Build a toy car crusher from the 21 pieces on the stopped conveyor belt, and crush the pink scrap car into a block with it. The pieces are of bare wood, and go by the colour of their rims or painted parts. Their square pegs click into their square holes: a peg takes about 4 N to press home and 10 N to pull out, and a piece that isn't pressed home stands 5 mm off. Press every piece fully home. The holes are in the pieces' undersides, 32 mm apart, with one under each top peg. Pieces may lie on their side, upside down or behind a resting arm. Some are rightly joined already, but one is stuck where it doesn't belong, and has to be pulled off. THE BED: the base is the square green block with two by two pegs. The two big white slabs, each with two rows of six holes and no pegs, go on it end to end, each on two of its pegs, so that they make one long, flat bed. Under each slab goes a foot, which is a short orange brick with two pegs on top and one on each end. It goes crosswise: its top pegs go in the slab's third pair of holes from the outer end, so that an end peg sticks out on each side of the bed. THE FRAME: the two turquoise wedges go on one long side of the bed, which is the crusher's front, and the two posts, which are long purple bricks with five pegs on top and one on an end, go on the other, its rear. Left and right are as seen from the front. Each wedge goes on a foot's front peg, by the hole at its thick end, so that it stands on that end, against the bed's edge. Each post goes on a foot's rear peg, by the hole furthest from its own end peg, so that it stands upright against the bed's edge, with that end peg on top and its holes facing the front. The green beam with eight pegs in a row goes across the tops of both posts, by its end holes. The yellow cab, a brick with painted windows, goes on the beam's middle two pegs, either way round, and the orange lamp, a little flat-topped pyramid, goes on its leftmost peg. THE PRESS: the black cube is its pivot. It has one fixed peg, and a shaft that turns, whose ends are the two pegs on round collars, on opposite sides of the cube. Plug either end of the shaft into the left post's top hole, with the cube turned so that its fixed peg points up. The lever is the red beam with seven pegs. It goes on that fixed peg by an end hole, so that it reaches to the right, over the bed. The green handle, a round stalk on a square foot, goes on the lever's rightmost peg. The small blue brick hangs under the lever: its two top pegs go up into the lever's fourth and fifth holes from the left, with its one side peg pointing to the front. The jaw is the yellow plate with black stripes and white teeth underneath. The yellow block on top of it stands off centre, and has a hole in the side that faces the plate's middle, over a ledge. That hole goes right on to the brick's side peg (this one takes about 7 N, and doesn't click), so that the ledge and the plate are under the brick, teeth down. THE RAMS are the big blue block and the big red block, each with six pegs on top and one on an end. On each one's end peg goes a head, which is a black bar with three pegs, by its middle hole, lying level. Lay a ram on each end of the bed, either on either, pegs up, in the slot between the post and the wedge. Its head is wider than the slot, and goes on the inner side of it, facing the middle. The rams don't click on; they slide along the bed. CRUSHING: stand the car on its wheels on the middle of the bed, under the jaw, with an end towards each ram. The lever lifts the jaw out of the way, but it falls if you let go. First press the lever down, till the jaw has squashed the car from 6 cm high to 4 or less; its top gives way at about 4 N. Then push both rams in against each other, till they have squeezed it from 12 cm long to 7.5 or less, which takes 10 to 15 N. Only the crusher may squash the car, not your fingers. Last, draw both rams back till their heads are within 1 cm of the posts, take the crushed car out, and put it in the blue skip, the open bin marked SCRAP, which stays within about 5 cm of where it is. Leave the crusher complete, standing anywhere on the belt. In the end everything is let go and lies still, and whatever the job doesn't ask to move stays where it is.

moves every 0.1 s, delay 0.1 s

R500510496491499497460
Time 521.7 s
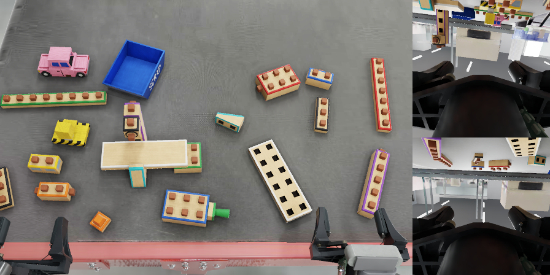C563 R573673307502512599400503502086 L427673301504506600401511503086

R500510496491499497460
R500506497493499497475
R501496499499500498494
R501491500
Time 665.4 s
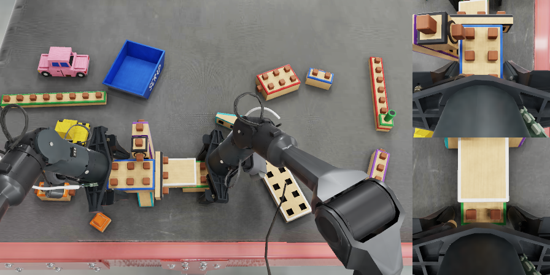C563 R505711333461592497497502600084 L464691326545588516503516401063

R502503501 L500497509
R502503501 L500496508
R502502501 L500496508
R502502501 L501496506
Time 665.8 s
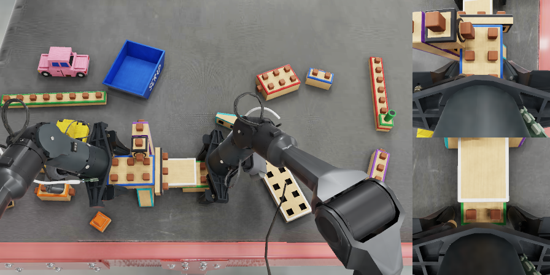C563 R504711333461592497497502600084 L464692329545588515503516401063

R502502501 L501496504
R502502501 L500496502
R502502501 L500495502
R502502501 L500495502
R501502501 L500495502
R501502501 L501496502
R501502501 L501496502
R502502501 L501496502
R502502501 L501496501
R501502500 L501497501
R501502500 L500497501
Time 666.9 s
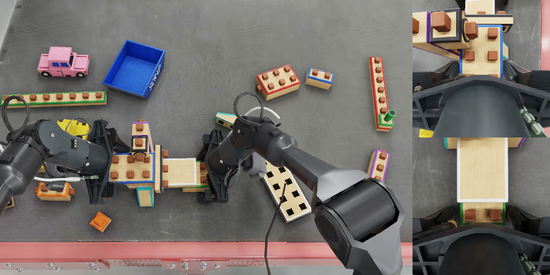C563 R504711333461592497497502600084 L464691330545588516503516401063

R501502500 L500497501
R501502500 L500497501
R501502500 L501497501
L501497501
L501497501
L501498501
L501498501
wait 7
L500500503501500500490
L500501506
L500501509502500500490
L499501510
L499500510503499500490
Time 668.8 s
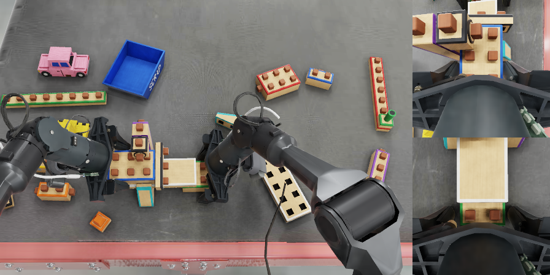C563 R504711333461592497497502600084 L464691331546588516503517401063

L499500509503499500490
L499502507
L499505506502499501490
L498506506
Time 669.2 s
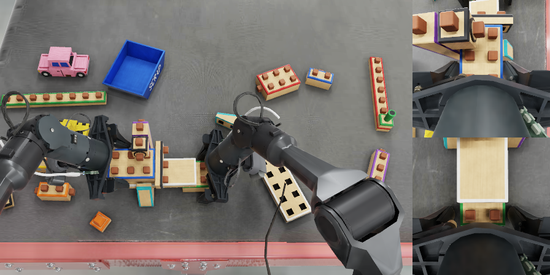C563 R504711333461592497497502600084 L464692332546587516502517401063

L498508505500498501490
L498509503499498501490
L499509501497498501490
L498508499494499501490
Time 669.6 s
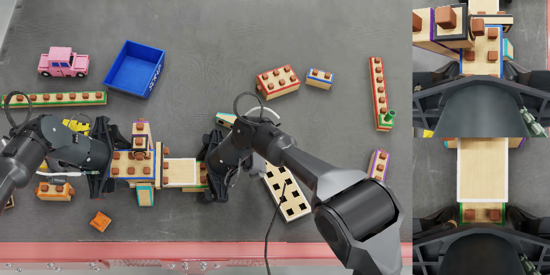C563 R504711333461592497497502600084 L464693332545588515501516401063

L497508498491501501490
L498506497491500501490
L499506495491498501490
L498506495493499502490
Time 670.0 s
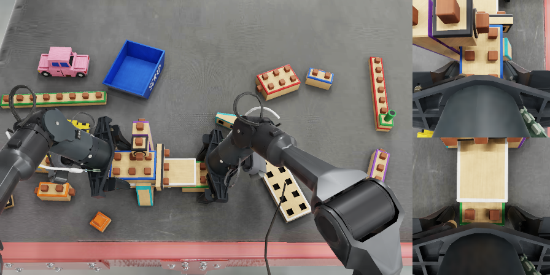C563 R504711333461592497497502600084 L464695333546588508501509400063

L497505496494502502490
L498506496494501501490
L498506495495499501490
L498505495497500501490
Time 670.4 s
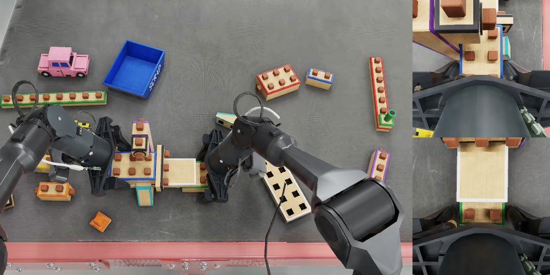C563 R504711333461592497497502600084 L464697333546589503501503400063

L498504496497501501490
L498504496
L498502495
L500500496499500500490
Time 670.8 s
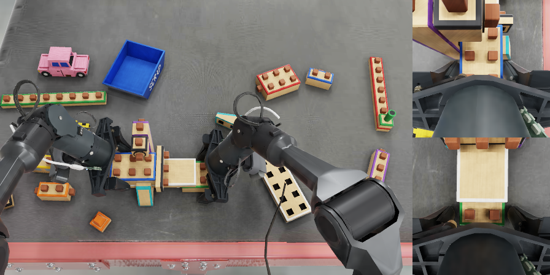C563 R504711333461592497497502600084 L464698333546589502501502400063

L501498496
L501498496
L500499496
L501499496
L501498496
L500499496
L501499496
L501498496
L501499496
L501499496
L500499496
L501499496
L501499496
L500498496
L497499496
L494500497500500501490
L493501497
L492501496
L490500496
L491500496
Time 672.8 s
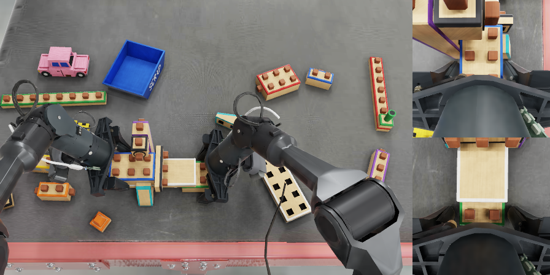C563 R504711333461592497497502600084 L463698333546589502501502400063

L493501495
L498500495
L500499495499500500490
L500499495
L499499495
L499499495
L499499495
L499499495
L498499495
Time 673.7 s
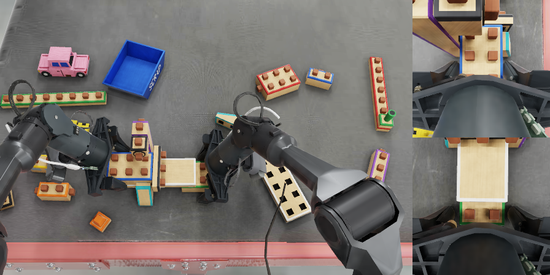C563 R504711333461592497497502600084 L462698333546589502501502400063

L499499496
L500499497
L500499497
L500499497
L500500497
L500500497
L500499497
L500499498
L500500498
L500499497
L500499497
L500500497499500500519
